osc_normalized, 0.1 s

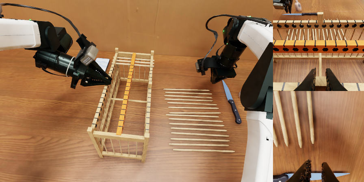R 507 -332 71, 12 -3 -99, 99 3 12, 14. L 352 79 187, -3 -91 -40, -100 4 0, 12. Camera 23 -31 523, 66 3 -75, 7 -100 2

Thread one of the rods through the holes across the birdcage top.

[-0.004, 0.000, -0.008, 0.000, 0.012, 0.002, 0.70, 0.000, 0.000, 0.000, 0.000, 0.000, 0.000, 1.00]
